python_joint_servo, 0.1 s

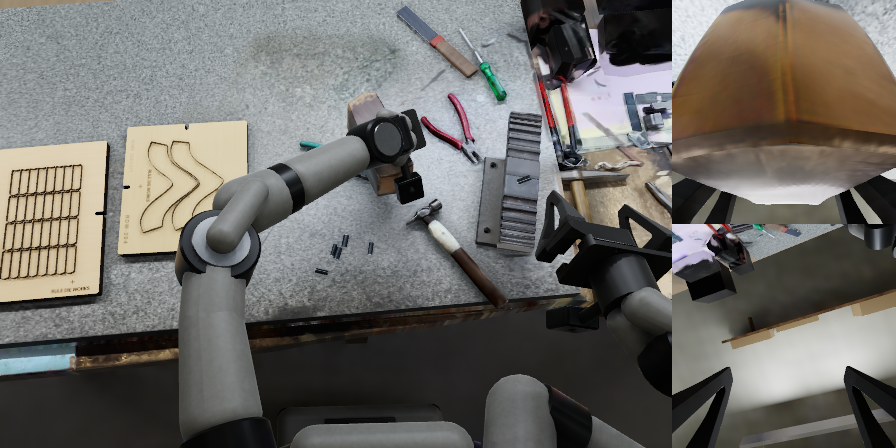R joints 32 73 126 -138 20 -48 -80, 277 -241 428, 93 1 -36, 9 96 28, 89. L joints -86 7 -86 -69 -28 -6 -64, 551 -35 108, 42 17 -89, -34 94 2, 64. Camera 8 39 1068, 37 1 -93, -2 -100 -2
right.servo_j([0.563, 1.269, 2.205, -2.411, 0.352, -0.838, -1.398])
right.gripper.move(0.089)
left.servo_j([-1.497, 0.124, -1.497, -1.199, -0.495, -0.100, -1.123])
left.gripper.move(0.064)

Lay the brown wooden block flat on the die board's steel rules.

left.servo_j([-1.530, 0.197, -1.510, -1.255, -0.496, -0.121, -1.077])
left.gripper.move(0.024)
